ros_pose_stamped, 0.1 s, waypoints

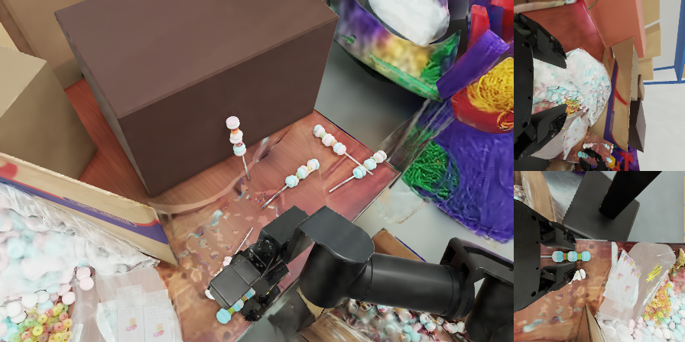R 284 -102 18, -15 37 -92, 92 38 1, 34. L 263 434 265, 75 -32 -58, -40 -92 0, 82. Camera 142 -48 853, 43 -21 -88, -36 -93 4
right_pose: {position: {x: 0.2842, y: -0.1018, z: 0.0185}, orientation: {x: -0.542, y: -0.815, z: -0.117, w: 0.169}}
right_gripper: {position: 0.0340}
left_pose: {position: {x: 0.2627, y: 0.4340, z: 0.2654}, orientation: {x: 0.869, y: -0.182, z: 0.450, w: 0.092}}
left_gripper: {position: 0.0824}

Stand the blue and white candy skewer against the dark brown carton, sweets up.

right_pose: {position: {x: 0.2832, y: -0.1011, z: 0.0170}, orientation: {x: -0.542, y: -0.815, z: -0.117, w: 0.169}}
right_gripper: {position: 0.0241}
